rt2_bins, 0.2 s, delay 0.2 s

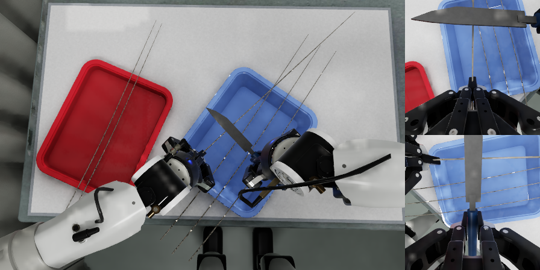R 339 8 204, 9 16 -98, 71 -70 -5, 16. L 350 124 149, 32 -29 -90, -72 -69 -4, 2. Camera 290 113 837, 15 1 -99, 2 -100 -1

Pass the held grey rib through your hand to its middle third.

0 123 133 123 128 128 128 255 128 128 128 128 128 128 255
